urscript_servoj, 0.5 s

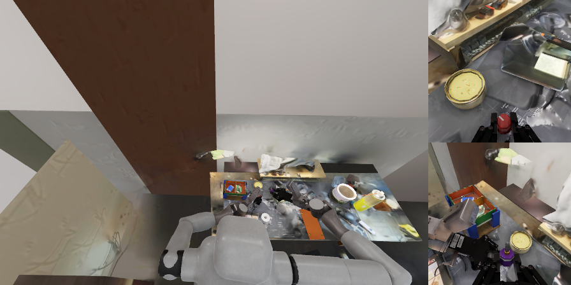R joints 24 96 -53 -109 67 -5 28, 418 -278 175, 56 66 -50, 77 -64 1, 19. L joints -39 1 82 -72 -51 18 24, 452 -226 19, 58 -64 -49, -74 -67 0, 19. Camera -63 66 1197, 65 3 -76, 4 -100 -1
servoj([0.4233, 1.6737, -0.9236, -1.8965, 1.1689, -0.0863, 0.4877]) # right
rq_move(185) # right
servoj([-0.6867, 0.0178, 1.4335, -1.2552, -0.8875, 0.3174, 0.4248]) # left
rq_move(188) # left

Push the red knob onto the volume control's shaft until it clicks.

servoj([0.4467, 1.6167, -0.8741, -1.8625, 1.0204, -0.0545, 0.5688]) # right
rq_move(255) # right
servoj([-0.6983, 0.0545, 1.4363, -1.3647, -0.8784, 0.3764, 0.4790]) # left
rq_move(255) # left
